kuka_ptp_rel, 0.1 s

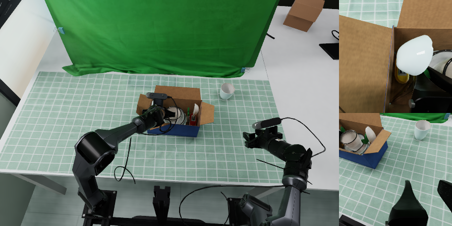R joints -27 55 -40 41 54 -64, 256 -295 202, 66 27 -70, 34 -94 -4, 47. L joints -39 103 -69 41 33 -67, 397 80 97, 60 -4 -80, -4 -100 1, 10. Camera -121 29 938, 52 1 -85, 6 -100 3

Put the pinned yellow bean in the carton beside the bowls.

R: PTP_REL {A1 4.07, A2 1.56, A3 -1.71, A4 0.56, A5 -0.55, A6 8.76}
R: GRIP(47.9)
L: PTP_REL {A1 -0.03, A2 0.06, A3 -0.23, A4 -0.50, A5 0.29, A6 0.33}
L: GRIP(19.8)
